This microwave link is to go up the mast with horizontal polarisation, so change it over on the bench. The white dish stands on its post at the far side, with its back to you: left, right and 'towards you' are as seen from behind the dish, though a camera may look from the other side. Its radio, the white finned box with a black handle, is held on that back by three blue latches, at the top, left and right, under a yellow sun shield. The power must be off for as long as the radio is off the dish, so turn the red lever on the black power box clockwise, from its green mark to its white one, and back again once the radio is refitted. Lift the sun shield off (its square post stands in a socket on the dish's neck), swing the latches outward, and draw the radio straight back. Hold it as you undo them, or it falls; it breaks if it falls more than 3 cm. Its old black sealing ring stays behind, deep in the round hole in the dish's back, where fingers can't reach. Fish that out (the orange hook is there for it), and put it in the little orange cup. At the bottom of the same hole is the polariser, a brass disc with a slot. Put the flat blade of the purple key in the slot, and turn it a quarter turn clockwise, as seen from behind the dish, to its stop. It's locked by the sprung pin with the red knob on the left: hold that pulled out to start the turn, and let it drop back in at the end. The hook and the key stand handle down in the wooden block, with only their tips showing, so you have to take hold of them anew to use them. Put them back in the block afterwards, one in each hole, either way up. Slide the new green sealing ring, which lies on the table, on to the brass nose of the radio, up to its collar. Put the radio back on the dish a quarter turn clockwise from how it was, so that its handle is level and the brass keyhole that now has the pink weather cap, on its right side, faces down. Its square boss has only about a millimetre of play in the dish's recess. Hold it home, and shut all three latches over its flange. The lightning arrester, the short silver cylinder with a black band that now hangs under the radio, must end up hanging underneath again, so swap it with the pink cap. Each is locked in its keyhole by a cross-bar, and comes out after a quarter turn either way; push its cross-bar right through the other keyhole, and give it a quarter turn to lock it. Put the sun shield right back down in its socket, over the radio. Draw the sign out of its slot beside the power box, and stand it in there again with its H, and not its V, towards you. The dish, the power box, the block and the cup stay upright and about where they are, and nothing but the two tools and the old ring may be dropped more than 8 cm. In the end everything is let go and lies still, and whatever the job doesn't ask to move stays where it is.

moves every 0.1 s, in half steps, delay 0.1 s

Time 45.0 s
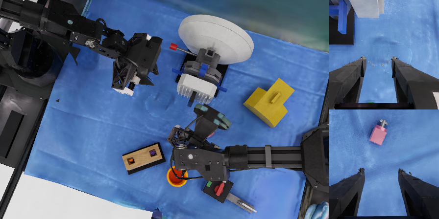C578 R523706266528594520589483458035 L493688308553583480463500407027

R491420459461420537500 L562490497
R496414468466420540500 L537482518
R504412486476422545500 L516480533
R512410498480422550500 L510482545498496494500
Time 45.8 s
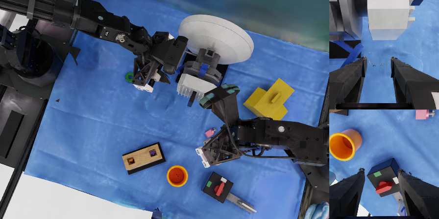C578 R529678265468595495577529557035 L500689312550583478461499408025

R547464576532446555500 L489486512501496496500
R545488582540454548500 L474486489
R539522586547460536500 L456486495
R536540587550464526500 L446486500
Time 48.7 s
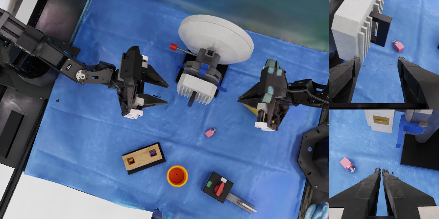C578 R544683294434574514521500598000 L497679295588547493498489401040

L514482450501440504500
L520478456500438508500
L526474469496434514500
L531472478491430518500
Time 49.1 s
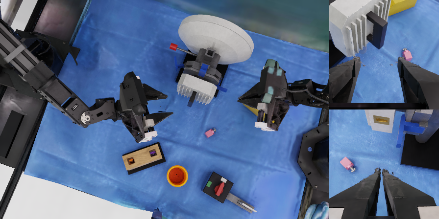C578 R544683294434574513521500598000 L499677288582550527535492407040

L534474487486430521500
L534474494482432522500
L536474501477434526500
L536472508473436529500
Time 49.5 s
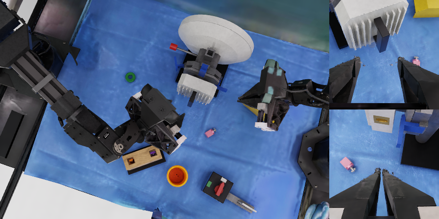C578 R544683294434574513521500598000 L504674286556564553572494431040

L535480510471444528500
L534490515471450528500
L531514524482470516500
L527532532491486505500
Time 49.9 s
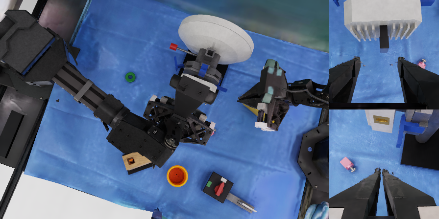C578 R544683294434574513521500598000 L510675290521581555592503462040

L521534527
L515530521
L507516515
L503504510
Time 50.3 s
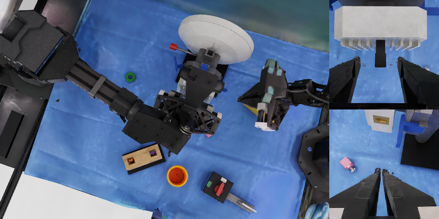C578 R544683294434574514521500598000 L513681293519582554593503463040

L503494503
L503492503
L503492501
L503492503
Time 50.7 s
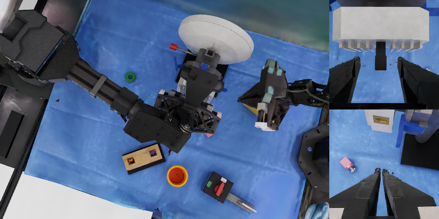C578 R544683294434574514521500598000 L513681294519582554593503463040

L503492501
L503492501
L500494500
L500496500
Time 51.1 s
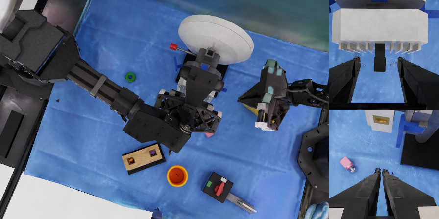C578 R544683294434574514521500598000 L513681294520582554593502463040

L499494498
L499496498
L500494500
L499496498
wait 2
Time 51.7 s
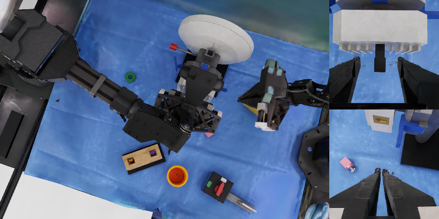C578 R544683294434574514521500598000 L513681294521581554593501463040

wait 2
L499498498500500500460
L503496497499500498460
R471510501 L503496497499500498475
R444522501 L504496499497500499490
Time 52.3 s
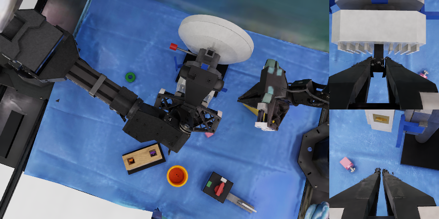C578 R543684294435574514521500598000 L513681294521581554593501463012

R433518506 L503496497499500498490
R435506512 L503498495499502498490
R464496526 L503496495
R491494532 L503496497
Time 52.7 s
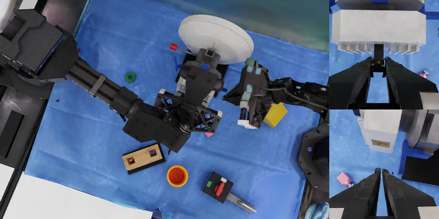C578 R533687297435575513520500598000 L513681294521581554593501463012

R510496531 L501496497
R520496536 L501496497
R527494540501506502500
R533496544503508501500
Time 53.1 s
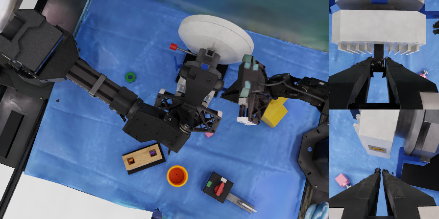C578 R534687297434575510516501599000 L513681294521581554593501463012

R526496542503510501500
R518498532503510501500
R520498492
R532500469
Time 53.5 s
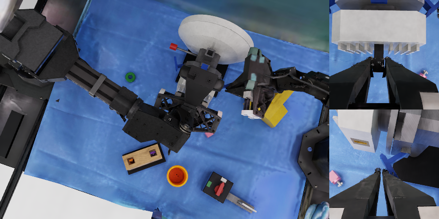C578 R537686301434574513519500598000 L513681294521581554593501463012

R539462458481528519500
R541428456461548535500
R532396463443564551500
R526384469432568559500
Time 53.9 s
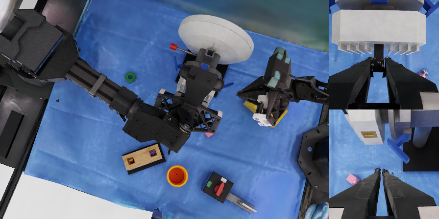C578 R544675295426564518543525587000 L513680294521581554593501463012

R498386486419566557500
R470394497412558553500
R426436517399554538500
R396476528391548526500
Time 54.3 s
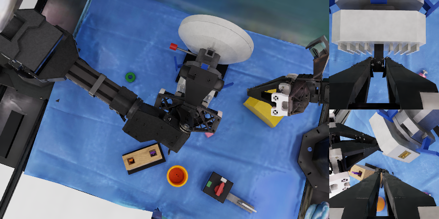C578 R540657295415549521553578533000 L513680294521581554593501463012

R379510534388546516500
R377524534387548514500
R403524526416536512500
R429522516442524508500
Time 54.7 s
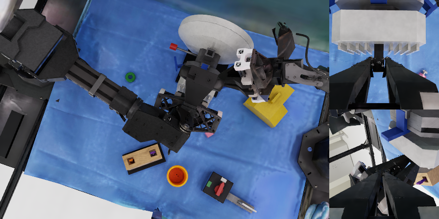C578 R520661301416553512544580459000 L513680294521581554593501463012

R461536510472512505500
R482552503490504503500
R500540513
R512520526
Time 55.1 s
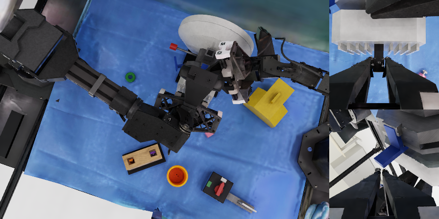C578 R515668304415552510540575448000 L513680294521581554593501463012

R516498533
R519490540
R522488552
R524488556504506499500
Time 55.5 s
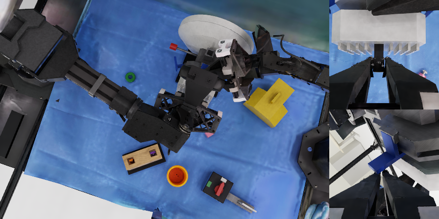C578 R516666306415552508541575448000 L513680294521581554593501463012

R519496542501506497500
R512500524
R503490501
R496474480
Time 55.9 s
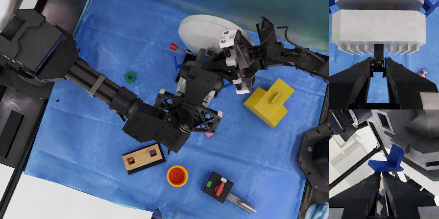C578 R518666309415552509540574446000 L513680294521581554593501463012

R519470473516506491500
R544466467531506486500
R569480460543506484500
R581500458549506483500
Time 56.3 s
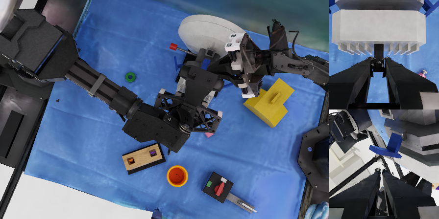C578 R524662306421557521542577452000 L513680294521581554593501463012

R585512457551502488500
R583514457554498492500
R554510471536496495500
R522506485520494496500
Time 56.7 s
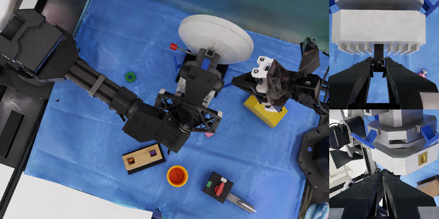C578 R537663300424554537545584469000 L513680294521581554593501463012

R505508494508496498500
R503508497
R501506496
R501504496
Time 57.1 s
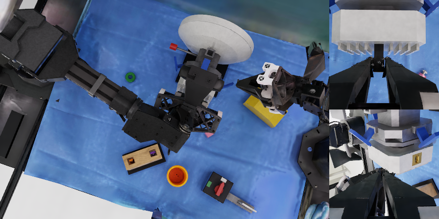C578 R538664299424552538546585474000 L513680294521581554593501463012

R499502498
hold
hold
hold
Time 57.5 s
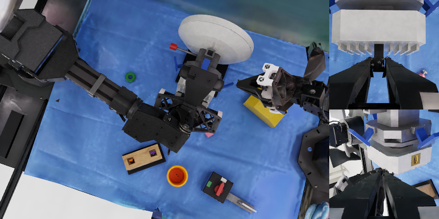C578 R539664299424552539546585475000 L513680294521581554593501463012

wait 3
R500500500500500500540 L498502494
R500502500500500500540 L495498489
R499500498500500500533 L491500478
R500500500500500500513 L489498470
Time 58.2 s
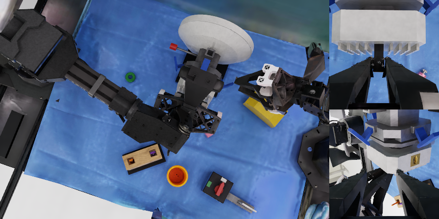C578 R539664299424552538547585476041 L513680292522581554592500462012

R493504492502500506500 L488500468
R488508483502498512500 L485504467
R479516458506494527500 L484510461
R472522444509492541500 L482514455
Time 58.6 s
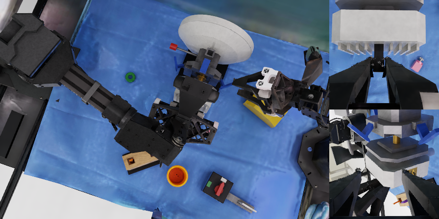C578 R537666296420546538540589478043 L510678285523581553592499462012

R470524436512492545500 L477514461495498489490
R472528437512496540500 L475512468488498474490
R475530441513498536500 L476506484484500461490
R478532442514500531500 L477496499484500455490
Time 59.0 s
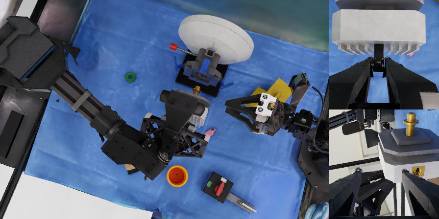C578 R531669286410523536519597486043 L507679278532581549592486463012

R478530442520500529500 L479496507483500451490
R477526440523502528500 L481500508483502451490
R486518462516502518500 L480502508483504451490
R498508486509502508500 L479504507485504452490
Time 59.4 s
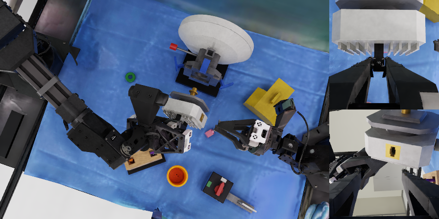C578 R526674273407501536500600498043 L503677278560571538580448470012

R504504505 L478504505485504452490
R504506505 L479506507487504452490
R503506503 L479506507487504452490
R504506505 L479508507489504451490
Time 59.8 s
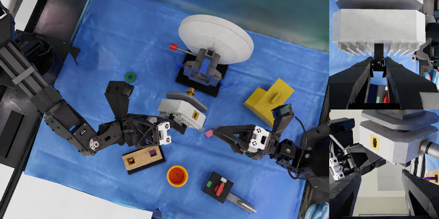C578 R526674274407499538499600499043 L499675278580552529559421480012

R503504503 L479506507489502451490
L478506505491502450490
L478504505493502450490
L480506508493500450490
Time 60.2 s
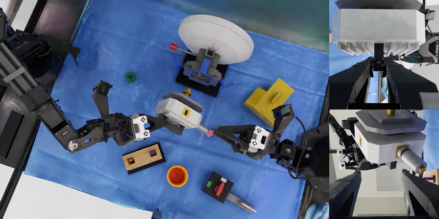C578 R526674274407500538500600500043 L495673277593527523529405494012

L480512508493500452490
L477514507493498452490
L483514507503498468490
L492518509510498486490
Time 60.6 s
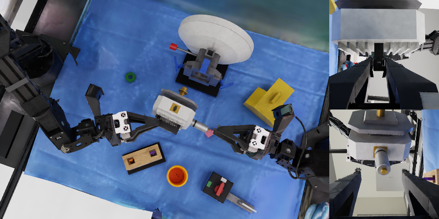C578 R526674274407500538500600500043 L492672277597504522503400504012

L497520511512498498490
L500520513511498501490
L499522511511498503490
L499520511511496501490
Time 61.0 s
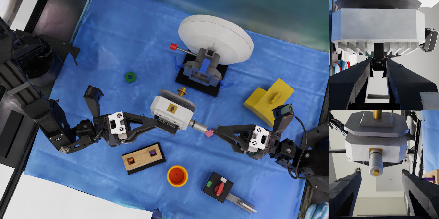C578 R527674274407500538500600500043 L492672277598500521499400503012

L499514509509496501490
L500510508507498502490
L500506506
L501504504
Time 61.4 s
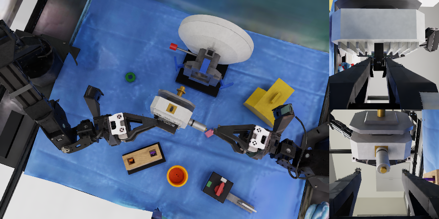C578 R527674274407500538500600500043 L491674278598500522500400500012

L503502503
L501500502
hold
hold
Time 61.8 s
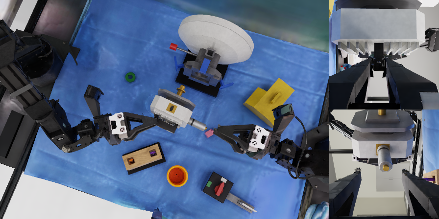C578 R527674274407500538500600500043 L491674278597500522500400499012

hold
R484504497501506502500
R469508495502514506500
R458502494500508506500
R459494496
R466494506
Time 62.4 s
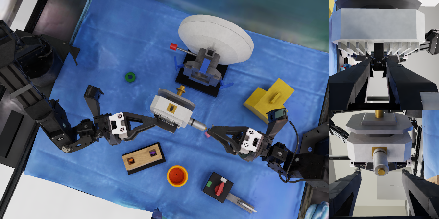C578 R521676274410498543498600501043 L491674278597500522500400499012

R471494509
R475494508
R485494505
R484492503
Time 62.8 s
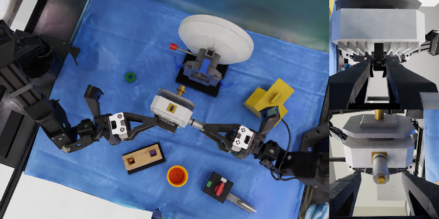C578 R518676276410498543498600501043 L491674278597500522500400499012

R482494503
R481494506
R479492507
R484492503
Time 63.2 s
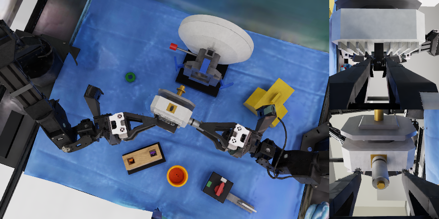C578 R516676277410498543499600501043 L491674278597500522500400499012

R490492501
R496494499
R496492499
R496494499
R496492499
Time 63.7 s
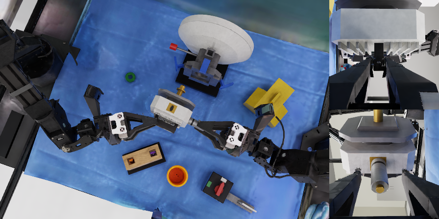C578 R515676277410498543498600501043 L491674278597500522500400499012

R496492499
R498494501
hold
hold
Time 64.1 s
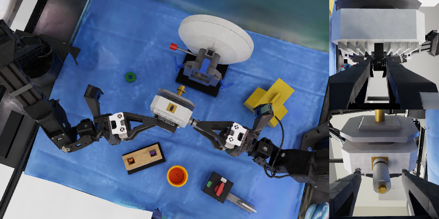C578 R515675277410498543498600500043 L491674278597500522500400499012

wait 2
R500500500500500500460
R500498500501500502460
R499500498500500500471
R500498500500500500484
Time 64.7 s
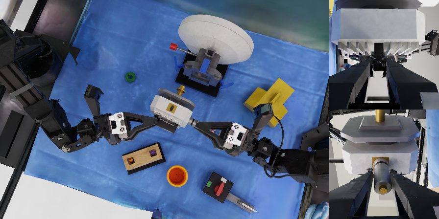C578 R514675277410498543497600500017 L491674278597500522500400499012

R500500500502500499484
R500500500502500499484
R500498500533502485490
R499500498566502469490
R501498497582504462490
R499498498586504461490
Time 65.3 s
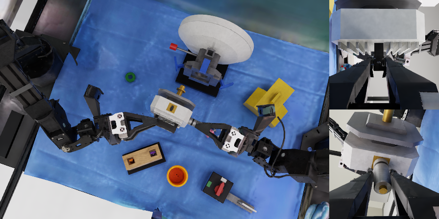C578 R514675277410498543513593533017 L491674278597500522500400499012

R500500500586504461490
R499500498586504459490
R499502498584504459490
R501502497584504459490
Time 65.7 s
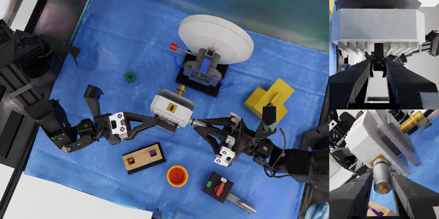C578 R515675277410497543533560573017 L491674278597500523500400499012

R501500497584504459490
R499502498584504459490
R499500496550502474490
R498498494518500490490
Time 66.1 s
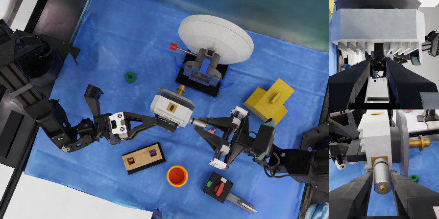C578 R515675278410497543543501590017 L491674278597500523501400499012

R502500493
R506500492
R510500491
R513500490
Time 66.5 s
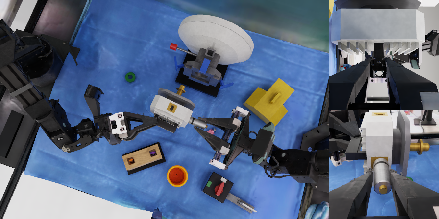C578 R515674277410498543543500590017 L491674278597500522500400499012

R512504492
R509504495
R507502496
R507504496
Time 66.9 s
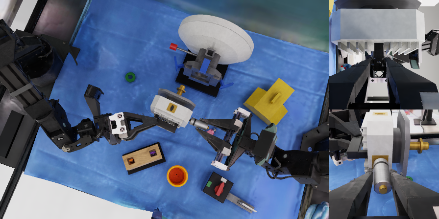C578 R516674277410497543543500590017 L491674278597500522500400499012

R505504494
R505502496
R503502497
R503504497
hold
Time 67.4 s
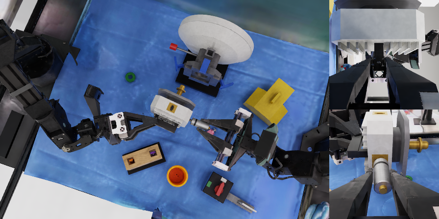C578 R516675277410498543543500590017 L491674278597500522500400499012

hold
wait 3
R512500492
R523500487
R545500477
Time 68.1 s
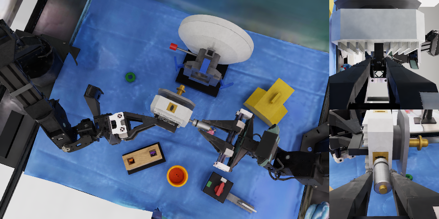C578 R518675275410498543543501590017 L491674278597500522500400499012

R560504471
R544502480500504500490
R517500488501508497490
R503504497501512496490 L504498501510502518490
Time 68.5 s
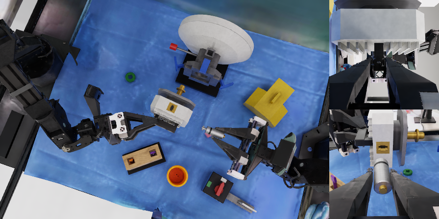C578 R525675272410498544544502590017 L491674278597500522500400499012

R497500497499512498490 L506494500522506537490
R494496495500512500490 L509488501527506546490
R492498496499512498490 L513482502526506549490
R492500496499512498490 L513482502526506549490
